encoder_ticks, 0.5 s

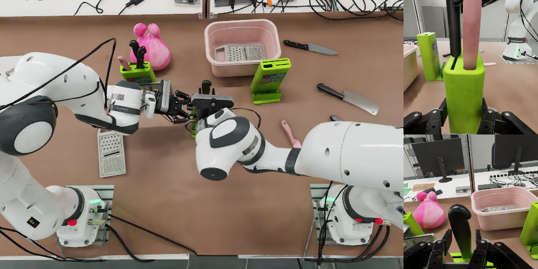R joints -70 -16 140 -121 -77 128 133, 369 14 277, 90 4 -43, -1 -99 -11, 40. L joints -38 20 2 -136 -114 122 156, 362 57 134, -3 -94 -34, -100 3 0, 49. Camera -45 29 1035, 32 1 -95, -1 -100 -1
1250,1866,3639,670,1174,3500,3559,40,1615,2273,2071,498,750,3433,3824,49

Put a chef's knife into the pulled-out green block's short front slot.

1305,2056,3650,548,1202,3447,3464,40,1615,2273,2071,498,750,3433,3824,9
